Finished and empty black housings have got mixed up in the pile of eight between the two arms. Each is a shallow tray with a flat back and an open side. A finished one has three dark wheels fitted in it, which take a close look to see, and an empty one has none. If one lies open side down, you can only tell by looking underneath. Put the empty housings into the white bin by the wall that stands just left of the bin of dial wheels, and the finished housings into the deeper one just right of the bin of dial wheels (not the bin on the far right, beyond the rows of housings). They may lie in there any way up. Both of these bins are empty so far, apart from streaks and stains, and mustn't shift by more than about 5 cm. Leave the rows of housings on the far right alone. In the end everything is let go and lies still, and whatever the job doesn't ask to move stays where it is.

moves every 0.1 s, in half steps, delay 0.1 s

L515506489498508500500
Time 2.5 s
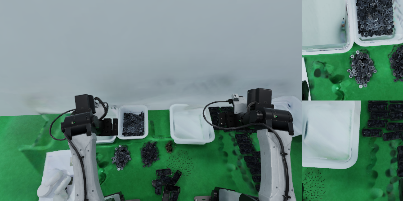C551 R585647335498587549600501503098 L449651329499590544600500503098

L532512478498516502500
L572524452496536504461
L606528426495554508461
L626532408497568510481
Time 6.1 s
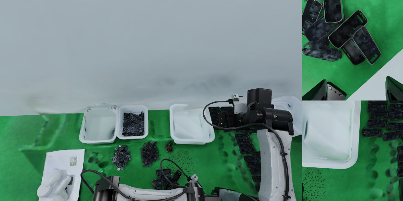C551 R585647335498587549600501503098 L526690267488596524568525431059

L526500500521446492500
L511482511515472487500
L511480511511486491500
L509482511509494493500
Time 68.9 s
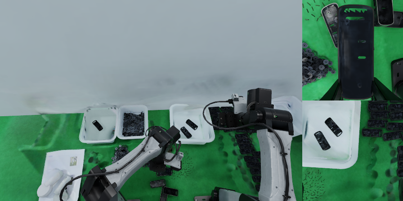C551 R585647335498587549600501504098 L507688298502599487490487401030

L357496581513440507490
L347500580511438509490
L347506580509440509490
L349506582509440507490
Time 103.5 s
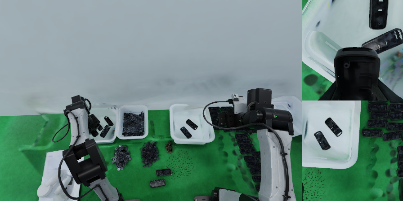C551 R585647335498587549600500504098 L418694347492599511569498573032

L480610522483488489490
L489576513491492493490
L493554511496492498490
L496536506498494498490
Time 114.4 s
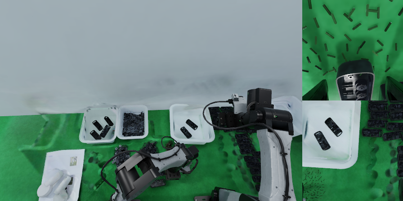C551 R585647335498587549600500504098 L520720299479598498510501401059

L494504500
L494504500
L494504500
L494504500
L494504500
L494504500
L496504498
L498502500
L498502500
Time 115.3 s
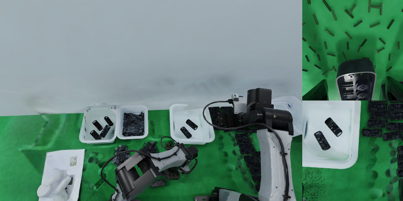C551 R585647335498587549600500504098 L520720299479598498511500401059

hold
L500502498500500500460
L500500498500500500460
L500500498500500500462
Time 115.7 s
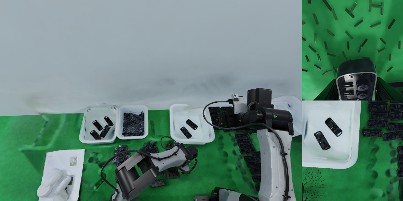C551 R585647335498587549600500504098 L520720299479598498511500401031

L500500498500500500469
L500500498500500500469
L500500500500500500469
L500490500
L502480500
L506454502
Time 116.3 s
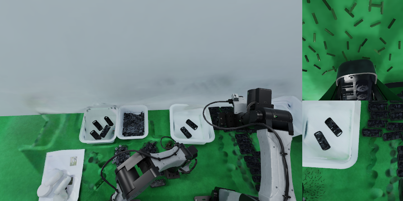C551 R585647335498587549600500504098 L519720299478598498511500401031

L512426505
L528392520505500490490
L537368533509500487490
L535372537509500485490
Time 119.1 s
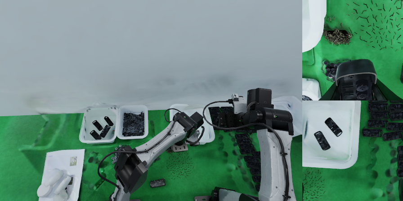C551 R585647335498587549600500504098 L532684329500599515514515402031

L565460664535510463490
L567476664535510461490
L570488658533512461490
L567532636523512468490
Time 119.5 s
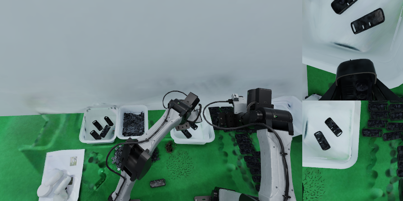C551 R585647335498587549600500504098 L540680355518592536518532407031

L565568620512512475490
L552614574495510492490
L543636542484510501490
L536618521486508501490
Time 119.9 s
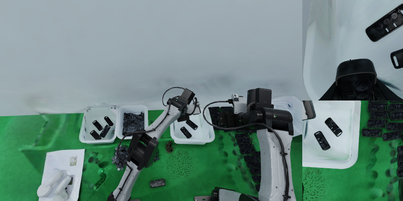C551 R585647335498587549600500504098 L548699374525589538518535408031

L536588521492506497490
L531550517498504494490
L527530514501504492490
L521512508501504492490
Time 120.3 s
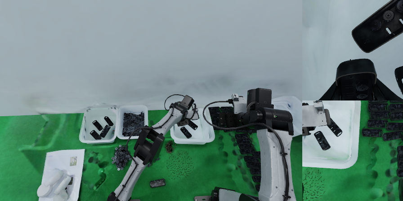C551 R585647335498587549600500504098 L550712376524591535517532407031

L518508503498504494490
L514510497496504496490
L514510497496504496490
L514508497496504496490
L514508497496504496490
L514508497496504496490
L514508497496504496490
L514508497496504496490
L512508497496504496490
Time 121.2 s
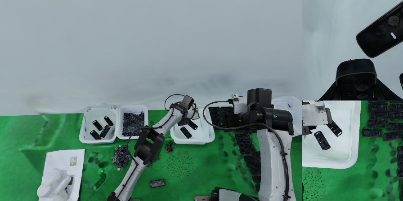C551 R585647335498587549600500504098 L551712378525590537517533407031

L512508497496504496490
L512508497496502496490
L512508497
L510508497
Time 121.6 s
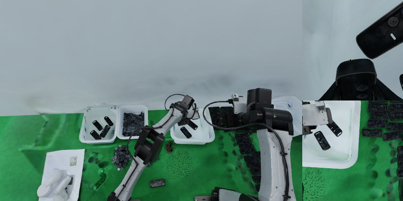C551 R585647335498587549600500504098 L551712378525590536517533407031

L510508497
L510508497
L510508497
L510508497
L510508497
L508508497
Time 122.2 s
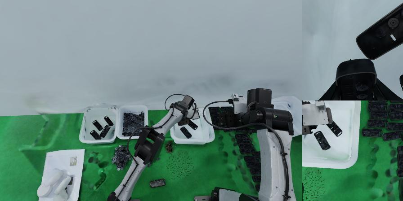C551 R585647335498587549600500504098 L551712378526590536517533407031

L506508496
L506508496
L506508496
L506508496
L504508496
L504508496
L504508496
L504508496
L504508496
L504508496
L504508496498502498520
L502508496498502498520
L502508496498500500517
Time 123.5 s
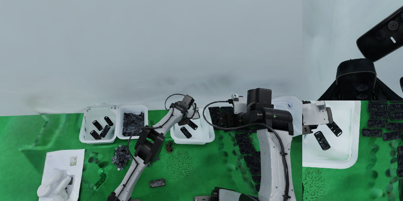C551 R585647335498587549600500504098 L553714378529589534516531406050

L494498496
L492486499
L492484501
L490484501
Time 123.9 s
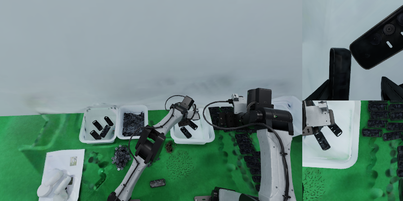C551 R585647335498587549600500504098 L553715377529590533516530406050

L492484501
L490484501
L490484501
L490484501
L492484501
L492484501
L490484503
L490484503
L490484503
L490484501
L492484501
L490486501
L488464499506498500500
L484444495508498499500
L479390484514498495500
L474336478521498490500
L464302453521498490509
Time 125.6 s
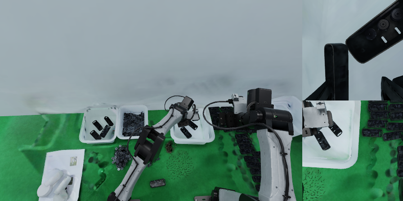C551 R585647335498587549600500504098 L551710375529590534516530406050

L452298426519496491509
L433358384504496502500
L423424355491494511500
L419472335482494519500
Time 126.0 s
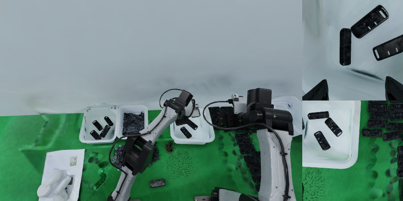C551 R585647335498587549600500504098 L542686359530589534517531406059

L419488335480494520500
L415490339482492521500
L414492343486492519500
L414504343487492517500
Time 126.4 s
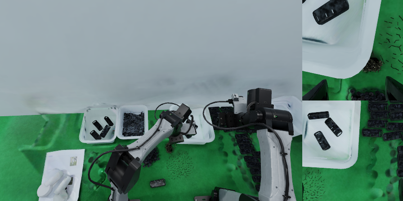C551 R585647335498587549600500504098 L531688333520596520514517402059

L416516345484490519500
L416526349484490519500
L418534353484490519500
L426532374487490517500
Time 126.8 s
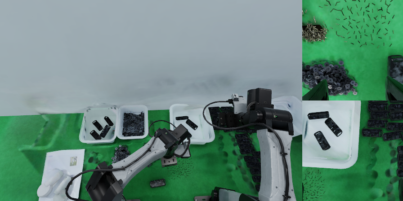C551 R585647335498587549600500504098 L517693303508600505513504401059

L436526393491490513500
L454518426495492508500
L464512447498492506500
L474504472500494502500
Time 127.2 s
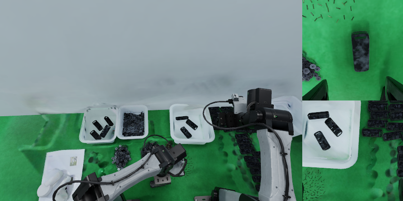C551 R585647335498587549600500504098 L510697289501600500515500401059

L481500484
L485496491
L487496491
L487498493
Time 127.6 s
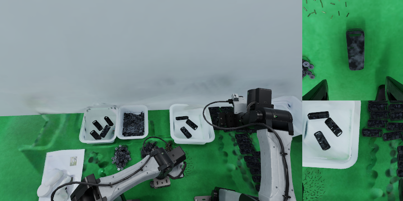C551 R585647335498587549600500504098 L510697288501600499517499401059

L487498493
L485498491
L485498491
L485496493
L487496493
L487496493
L487496493
L487496493
L487496493
L487496493
L490498495
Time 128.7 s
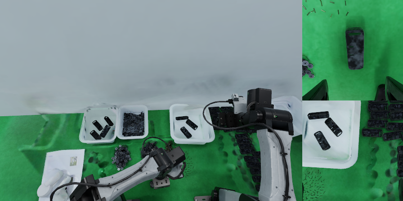C551 R585647335498587549600500504098 L509697287502600500517499401059

L494500498
L494502500
L496502500
L496500500
L496500502
L496500502
L496500502
L496500502
L496500502
L496500502
L496500502
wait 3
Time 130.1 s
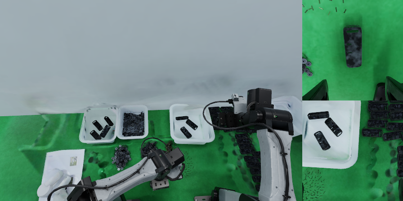C551 R585647335498587549600500504098 L509697286502600500517499401059

L498520502
L498540502502498502500
L498572502
L500594502
L496596500
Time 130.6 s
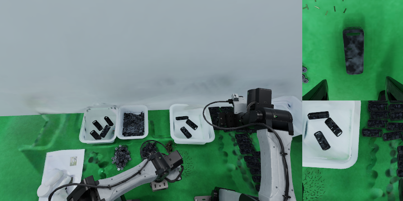C551 R585647335498587549600500504098 L508707286503600501517501402059

L494590498498498506500
L496566498498498506500
L496550498
L500530500
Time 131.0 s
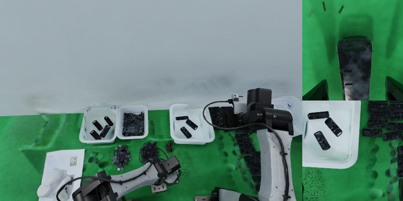C551 R585647335498587549600500504098 L507718286502600500518500402059

L500518502
L502510502
L502508502
L502508502
L502508502
L502508502
L502508502
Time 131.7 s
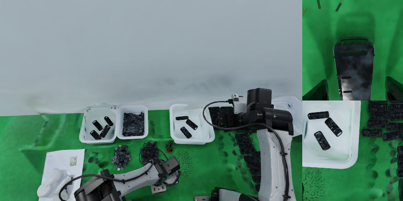C551 R585647335498587549600500504098 L507720286501600500518500402059

L502506502
L502504502
hold
hold
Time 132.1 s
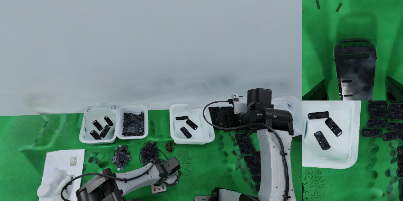C551 R585647335498587549600500504098 L507721286500600500518500402059

hold
L502500502500500500460
L502500502500500500460
L502498502500500500462
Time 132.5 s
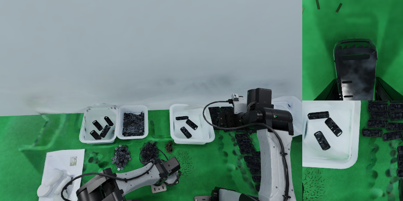C551 R585647335498587549600500504098 L507721286500600500518500402034

L502498500500500500469
L502498500500500498470
L502498502500500498470
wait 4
L502478500
L502458500
L527412518512500479490
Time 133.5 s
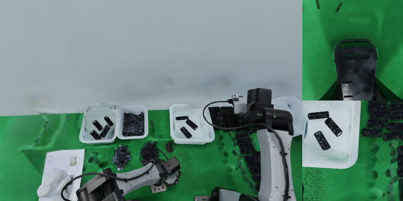C551 R585647335498587549600500504098 L506721285498600499518499402031

L563368541524500454490
L599346564538500421490
L612348575546502403490
L603344568551506394490
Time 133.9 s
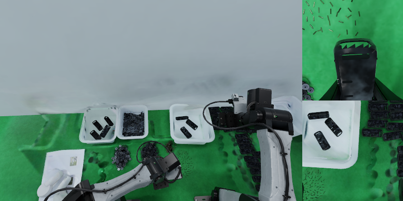C551 R585647335498587549600500504098 L519700295533592519522512403031

L580344551550510398490
L544348524554514404490
L525344512557516410490
L495342488565518417490
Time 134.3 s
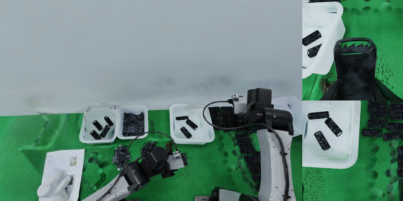C551 R585647335498587549600500504098 L532670305580541545534530411031

L476344472569518421490
L452356448572518432490
L441368435573514440490
L432382420572512448490
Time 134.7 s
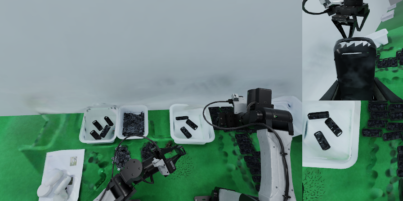C551 R585647335498587549600500504098 L526639300587476543550546426031

L427392416570508453490
L436414427559506465490
L447430438550504472490
L467458457535504483490
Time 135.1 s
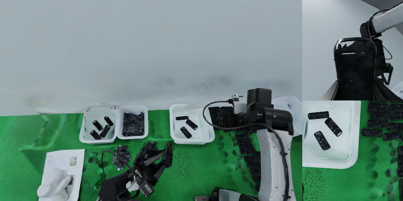C551 R585647335498587549600500504098 L512618287574437524564553445031

L480476470523504492490
L497498488510502501490
L504504498
L504506500
